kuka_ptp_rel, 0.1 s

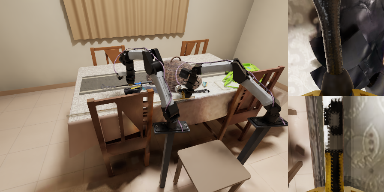R joints 53 147 128 -61 -11 -45, 296 135 19, -5 25 -97, 99 16 -1, 12. L joints 33 126 112 -70 4 -58, 390 545 110, 14 0 -99, 99 1 14, 20. Camera -579 515 662, 82 -6 -57, -8 -100 0

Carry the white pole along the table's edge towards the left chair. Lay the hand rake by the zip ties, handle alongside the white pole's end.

R: PTP_REL {A1 0.06, A2 -0.45, A3 -0.61, A4 0.29, A5 -0.19, A6 0.05}
R: GRIP(39.5)
L: PTP_REL {A1 -0.82, A2 -1.20, A3 -2.04, A4 0.22, A5 0.07, A6 2.95}
L: GRIP(0.0)
